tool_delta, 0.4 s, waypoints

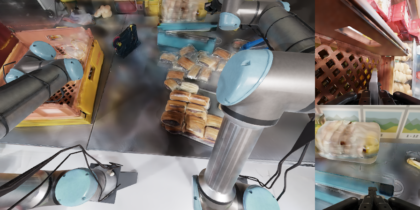R 281 469 797, 2 77 64, 100 0 -3, 0. L -692 527 361, -80 57 -16, -56 -82 -11, 9. Camera 757, -5 90 44, 100 5 0

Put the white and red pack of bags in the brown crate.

R500500500500499501501 L501447515500500500491
